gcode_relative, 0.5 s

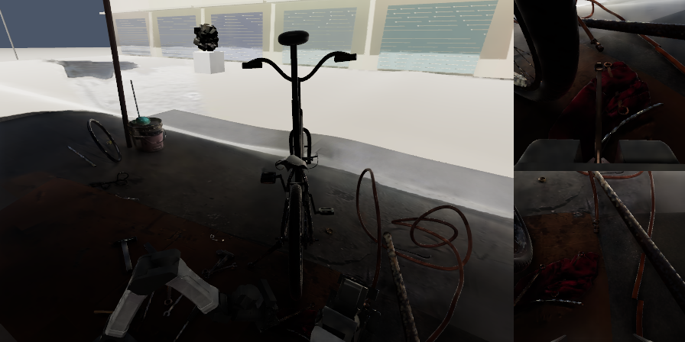R 329 -314 294, 72 -3 -70, -3 -100 1, 73. L 376 -77 99, 71 -54 -45, -60 -80 1, 6. Camera -185 -366 1010, 75 49 -45, 55 -84 0

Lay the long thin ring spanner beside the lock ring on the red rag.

T2 G91 G1 X35.5 Y-16.1 Z-12.0 A-0.4 B-0.3 C-1.4 S0.0
